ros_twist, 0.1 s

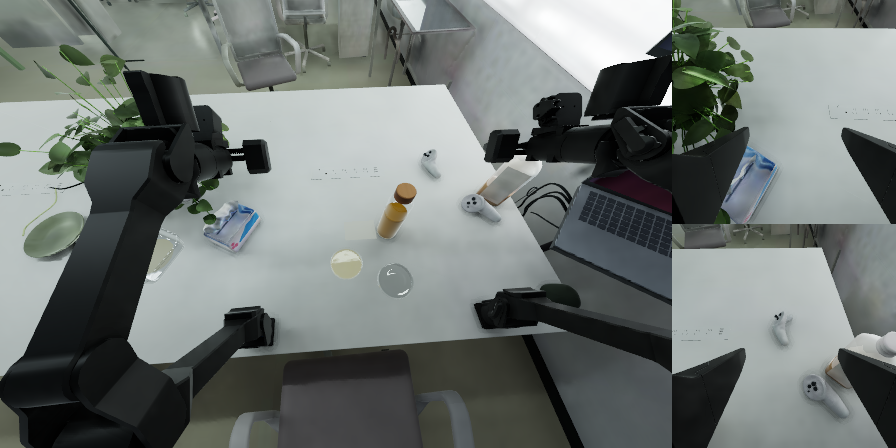R 351 -314 278, 76 -3 -65, -3 -100 0, 86. L 352 322 280, 76 4 -65, 4 -100 -1, 86. Camera -1 114 603, 46 -3 -88, -7 -100 0

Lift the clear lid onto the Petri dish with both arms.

right_twist: {linear: {x: -0.020, y: 0.042, z: -0.024}, angular: {x: 0.00, y: 0.02, z: 0.16}}
right_gripper: {position: 0.086}
left_twist: {linear: {x: 0.000, y: 0.000, z: 0.000}, angular: {x: 0.00, y: 0.00, z: 0.00}}
left_gripper: {position: 0.086}
